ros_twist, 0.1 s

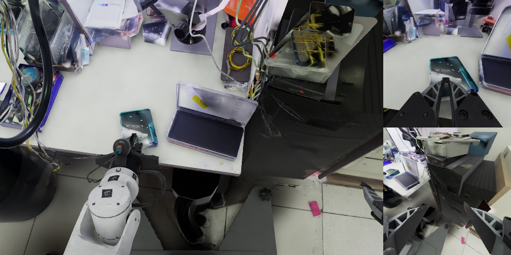R 253 -405 140, 75 31 -58, 37 -93 -2, 82. L 380 157 31, 81 0 -58, 0 -100 0, 11. Camera 113 0 800, 36 0 -93, 1 -100 0

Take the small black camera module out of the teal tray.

right_twist: {linear: {x: 0.000, y: 0.000, z: 0.000}, angular: {x: 0.00, y: 0.00, z: 0.00}}
right_gripper: {position: 0.082}
left_twist: {linear: {x: -0.010, y: 0.000, z: 0.041}, angular: {x: 0.00, y: 0.00, z: 0.00}}
left_gripper: {position: 0.007}
